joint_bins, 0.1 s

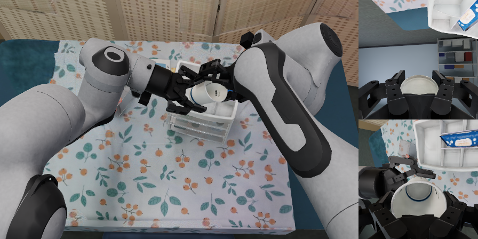R joints 39 -19 -32 -128 29 121 -40, 495 -103 404, 11 59 -80, -15 -79 -60, 82. L joints -13 8 0 -120 -77 103 -98, 495 -89 346, -18 -93 -31, 98 -19 0, 47. Camera 59 -50 1142, 42 2 -91, 8 -100 1

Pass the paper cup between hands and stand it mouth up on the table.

128 129 128 129 129 128 127 201 128 128 128 128 128 128 128 141
